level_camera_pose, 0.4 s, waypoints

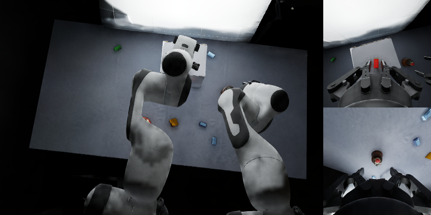R 305 1190 337, -19 91 37, -88 1 -47, 85. L 85 1098 429, 15 91 39, 93 0 -36, 34. Camera 1308, 0 98 21, 100 0 0
R576798334481591537412501453085 L521774357515591539593500464034

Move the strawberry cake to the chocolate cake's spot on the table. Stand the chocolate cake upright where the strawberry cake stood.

R576815336481591537412500453085 L521770358515591539593500464085
